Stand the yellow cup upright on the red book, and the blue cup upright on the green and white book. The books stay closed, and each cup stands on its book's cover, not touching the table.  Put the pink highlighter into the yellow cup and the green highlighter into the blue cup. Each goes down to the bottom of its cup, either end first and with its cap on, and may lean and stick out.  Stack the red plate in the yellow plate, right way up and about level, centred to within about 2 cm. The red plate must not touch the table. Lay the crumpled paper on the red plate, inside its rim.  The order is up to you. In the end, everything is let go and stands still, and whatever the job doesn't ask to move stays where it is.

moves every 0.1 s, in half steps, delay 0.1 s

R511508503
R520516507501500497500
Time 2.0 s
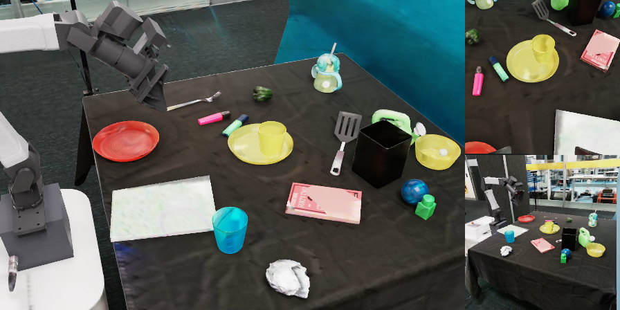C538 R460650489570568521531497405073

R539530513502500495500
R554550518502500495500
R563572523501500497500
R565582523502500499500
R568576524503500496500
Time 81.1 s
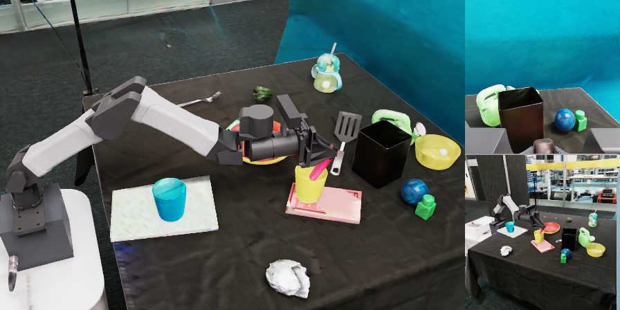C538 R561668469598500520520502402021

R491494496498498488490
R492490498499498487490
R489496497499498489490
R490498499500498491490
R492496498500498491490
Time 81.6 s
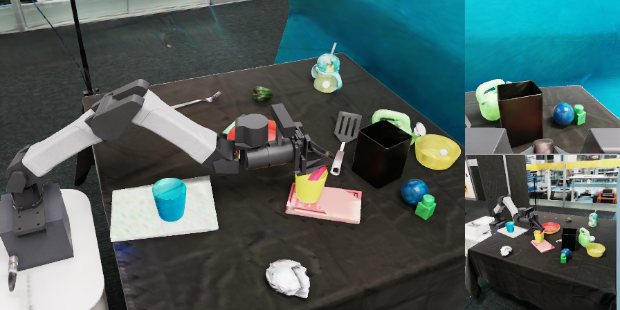C538 R559672468598499520520501402021

R493492499500498491490
R493496499500500491490
R490502499499500494490
R492500498499500494490
R495496498499500494490
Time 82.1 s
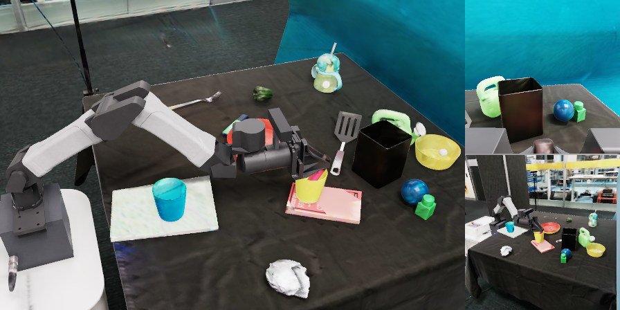C538 R558675468598498520520501402021

R497488499500500491490
R499484498500500491490
R497488499499500494490
R497492499
R497492499
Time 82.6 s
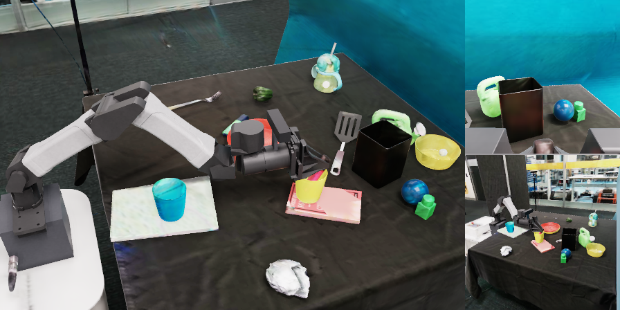C538 R558674468598497520520501402021

R499492498
R499490498
R499490498
R499494498
R499494498
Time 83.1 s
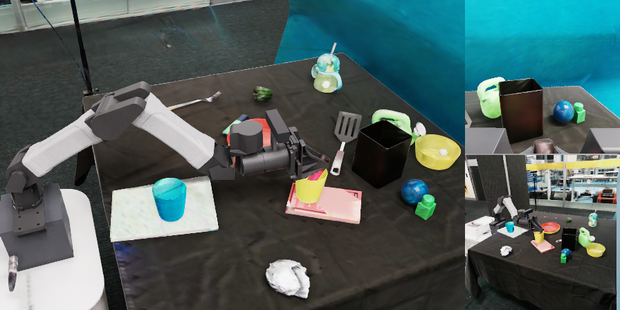C538 R558674468598496520520500402021

R500494500
R500494500
R500494500
R500494500
R500494500
R500494500
R500494500
R500494500
R500494500
R500494500
R500494500
R500496500
R500496500
R500496500
R501496502499500498519
R500496500499500498519
R500496500500500500517
R500496500
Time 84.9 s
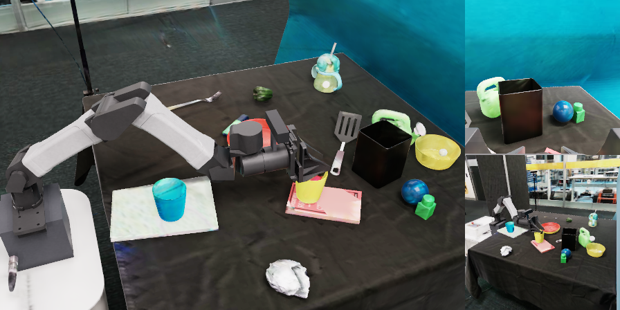C538 R558674467598496520520500402040

R500496500
R500496500
R500496500
R500496500
R501496502
R500496500
R500496500
hold
R500496500
R501496502
R501496502
R500496500
R500494500
R500494500
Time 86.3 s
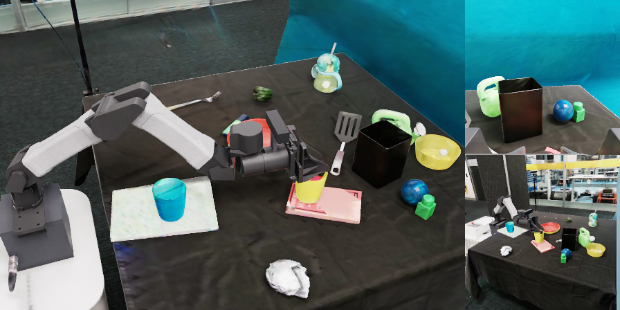C538 R558674467598496520520500402040

R500496500
hold
hold
hold
R487482498
R474466494
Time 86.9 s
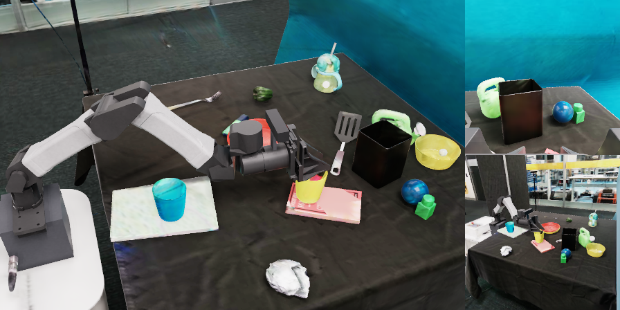C538 R558673467598496520520500402040

R457450485501504502500
R450442475502508504500
R450464455504520511500
R453494439507530521500
R456528428512540530500
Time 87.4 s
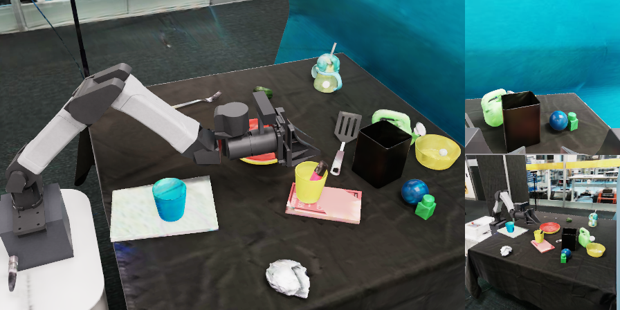C538 R549658463599495515515500401040

R459552422514546538500
R457566418515550540533
R456566417514550542533
R454566416513552541522
R451562415515552540500
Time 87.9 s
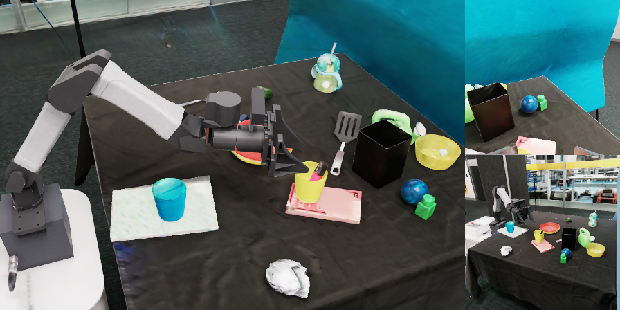C538 R541662449599513489488507401075

R448564414514552538500
R446566415514552538500
R446564415512552539500
R447560417513554536500
R450550418512554534500
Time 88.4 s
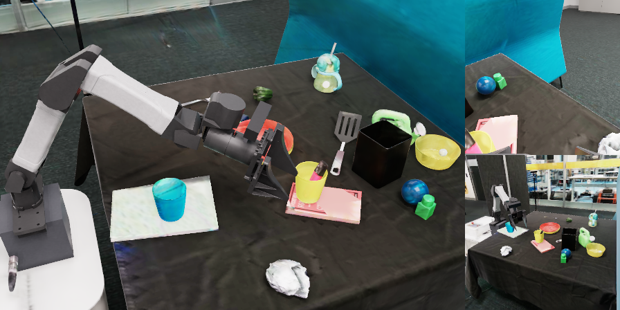C538 R532670435588533466462508408074

R452546421511552533500
R464544442509538525500
R463556450507534526500
R465570458508532527500
R469572460508530527500
